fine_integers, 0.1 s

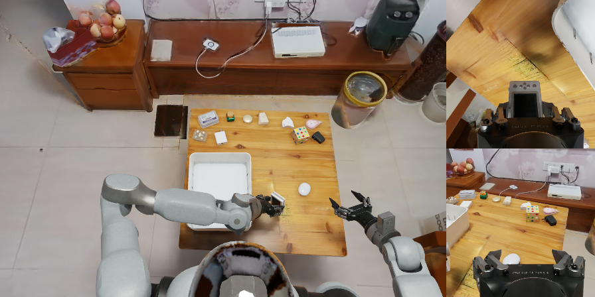R 387 -387 209, 76 31 -57, 37 -93 -1, 86. L 367 -171 123, 36 -57 -74, 61 74 -28, 55. Camera 6 26 1298, 44 2 -90, 7 -100 1
38685,-38703,20934,-25882,-4913,-13521,8635,36665,-17128,12332,7172,24062,-6421,5493

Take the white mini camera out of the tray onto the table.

38693,-38721,20927,-25877,-4914,-13515,8706,35975,-18531,11138,8811,22760,-6026,2968
